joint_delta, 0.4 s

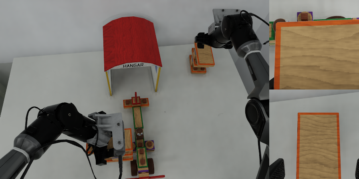R joints -2 123 -118 -5 60 9, 543 -306 173, 48 -7 -88, -14 -99 0, 74. L joints -28 84 -55 -33 59 81, 213 72 159, -6 -49 -87, -100 3 5, 63. Camera 31 36 772, 50 -6 -86, -11 -99 0

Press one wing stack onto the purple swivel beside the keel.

R500500500500500500501 L481509503496466485460
